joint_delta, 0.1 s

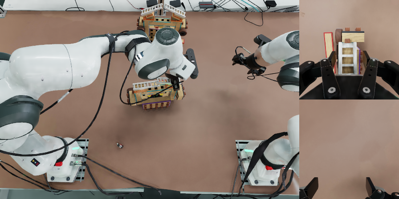R joints -92 66 109 -152 -75 112 95, 419 -410 201, 25 5 -97, -49 -86 -17, 88. L joints -37 14 -24 -109 1 132 21, 311 -55 256, 1 -19 -98, -99 -14 1, 55. Camera -49 58 1044, 33 1 -95, 1 -100 -1

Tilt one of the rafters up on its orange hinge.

L495512503513515497489501
